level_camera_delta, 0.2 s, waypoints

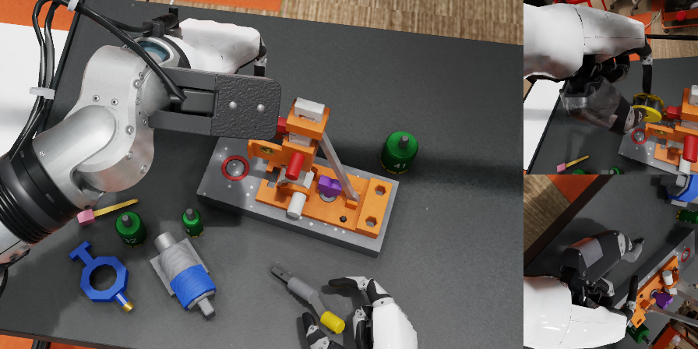R 67 706 162, -68 41 61, 62 -15 77, 38, tips 11 76 184, 0 130 183, -11 82 116, -28 85 117, -46 87 119. L -9 572 327, 30 95 -8, -31 1 -95, 21, tips 6 -83 183, -4 -122 179, -16 -84 118, -33 -83 117, -51 -87 118. Camera 765, 0 91 41, 100 0 0

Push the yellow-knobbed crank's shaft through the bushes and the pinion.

R496506502500500500497t500500500i500500500 L500499500500500500479t500500500i500500500m500500500
